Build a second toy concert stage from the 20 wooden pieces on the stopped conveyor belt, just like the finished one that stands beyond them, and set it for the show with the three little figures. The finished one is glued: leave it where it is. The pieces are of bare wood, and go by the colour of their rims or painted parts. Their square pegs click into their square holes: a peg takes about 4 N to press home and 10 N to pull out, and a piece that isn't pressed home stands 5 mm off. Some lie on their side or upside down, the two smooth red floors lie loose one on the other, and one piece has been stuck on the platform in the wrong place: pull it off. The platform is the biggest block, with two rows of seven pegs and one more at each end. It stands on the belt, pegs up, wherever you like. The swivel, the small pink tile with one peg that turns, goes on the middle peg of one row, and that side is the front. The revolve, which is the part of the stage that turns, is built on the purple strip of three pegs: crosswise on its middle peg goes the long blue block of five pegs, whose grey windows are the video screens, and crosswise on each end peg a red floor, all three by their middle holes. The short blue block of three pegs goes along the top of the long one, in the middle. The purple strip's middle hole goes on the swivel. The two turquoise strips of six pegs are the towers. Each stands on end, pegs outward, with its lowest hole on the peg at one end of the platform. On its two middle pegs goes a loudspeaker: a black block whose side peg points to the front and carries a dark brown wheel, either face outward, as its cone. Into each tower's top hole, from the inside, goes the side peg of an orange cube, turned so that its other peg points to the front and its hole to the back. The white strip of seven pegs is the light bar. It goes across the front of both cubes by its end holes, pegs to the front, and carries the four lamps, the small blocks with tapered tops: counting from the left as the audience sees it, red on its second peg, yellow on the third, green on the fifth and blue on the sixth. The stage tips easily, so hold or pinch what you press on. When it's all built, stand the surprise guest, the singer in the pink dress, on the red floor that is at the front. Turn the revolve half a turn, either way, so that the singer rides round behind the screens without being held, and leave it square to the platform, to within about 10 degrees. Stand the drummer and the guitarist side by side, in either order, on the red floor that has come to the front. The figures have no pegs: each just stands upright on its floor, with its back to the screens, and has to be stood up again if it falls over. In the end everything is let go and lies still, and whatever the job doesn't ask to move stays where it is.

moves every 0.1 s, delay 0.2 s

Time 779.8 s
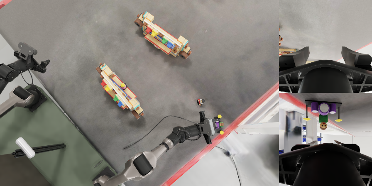C582 R600846259591535523475499597035 L380820337530579553414499551084

hold
hold
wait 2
R502509500
R504517498499500499500
R508523499
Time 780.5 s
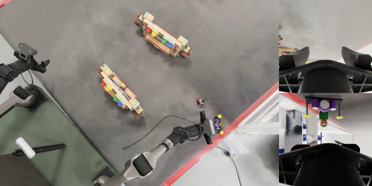C582 R600845259591534523476498597035 L380820337530579553414499551084

R511527501
R511525502
R510520502
R509516502
R508514502
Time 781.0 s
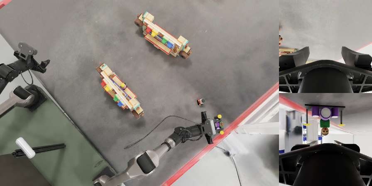C582 R603851260592533523476499597035 L380820337530579553414499551084

R506514502
R505514502
R505514502
R505514502
R503511502
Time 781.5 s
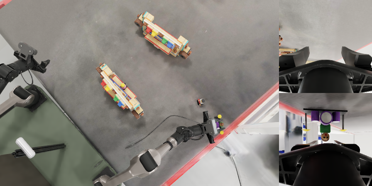C582 R606854260592532523477499597035 L380820337530579553414499551084

R501509501
R500508501
R500507501
R500507501
R500507502
R500506501
R500504501
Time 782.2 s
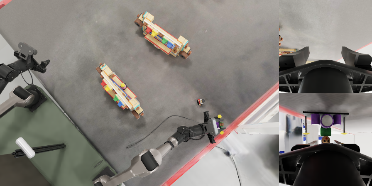C582 R607856260592533523476499597035 L380820337530579553414499551084

R500502500
hold
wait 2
R500500500500500500495
R500500500500500500495
R500500500500500500492
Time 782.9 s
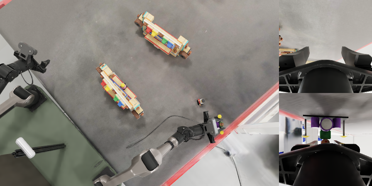C582 R607857260591533523476499597033 L380820337530579553414499551084

R500500500500500500492
R500500500500500500492
R500500500500500500492
R500500500500500500492
R500500500500500500492
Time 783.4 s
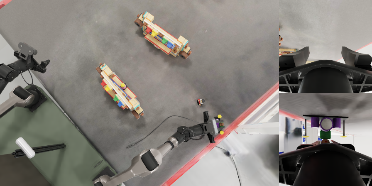C582 R607857260591533523476499597019 L380820337530579553414499551084

R500500500500500500495
R500500500500500500495
R500500500500500500506
hold
hold
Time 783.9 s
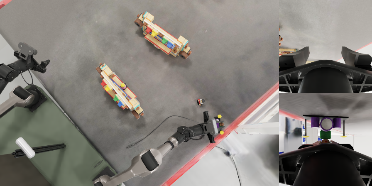C582 R607857260591533523476499597019 L380820337530579553414499551084

hold
R499492501
R498484503
R492473510501498500500
R487463519502497499500
R478454531503496497500
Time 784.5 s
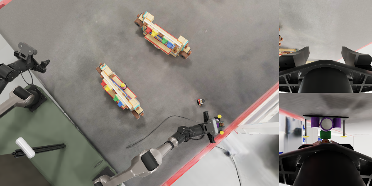C582 R607856260591535523476500597019 L380820337530579553414499551084

R469453543503494496500
R466460544503494497500
R467467539503495497500
R470471532503496498500
R480480520502498498500
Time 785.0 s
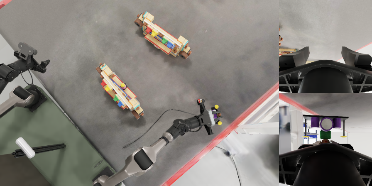C582 R597840275590530531468498595019 L380820337530579553414499551084

R480480518502498498500
R477478520502498498500
R471475525502497498500
R476479521502497498500
R475480522502497498500
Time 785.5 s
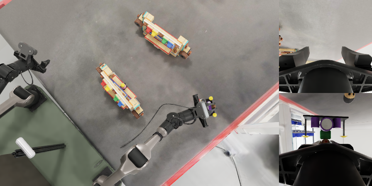C582 R589833284590527534466496594019 L380820337530579553414499551084

R472480523501497499500
R469478524501497499500
R476482517501497499500
R473481519501496498500
R469480522501496498500
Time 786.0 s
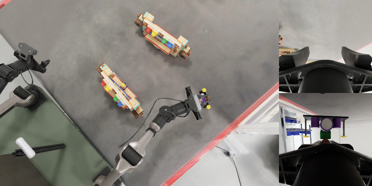C582 R579827293589525538462494592019 L380820337530579553414499551084

R465479523501496498500
R473484518501497499500
R471485519501496499500
R467484520501496499500
R463481521501496499500
